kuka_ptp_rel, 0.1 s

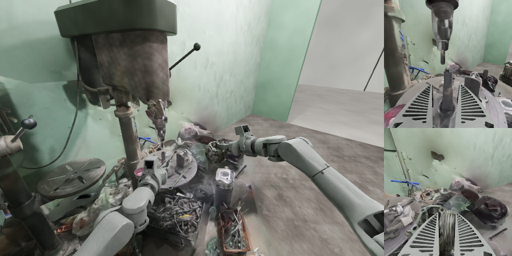R joints -17 -38 -24 -95 49 -46 1, 767 -148 106, 80 39 -45, 43 -90 -2, 35. L joints 54 27 20 -120 -31 25 30, 658 168 72, 98 -4 -21, -4 -100 1, 59. Base. Camera 29 25 546, 91 -1 -42, 0 -100 1

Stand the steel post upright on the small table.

R: GRIP(0.0)
L: PTP_REL {A1 -0.30, A2 -0.10, A3 0.09, A4 0.47, A5 0.05, A6 -0.15, A7 -0.16}
L: GRIP(60.1)
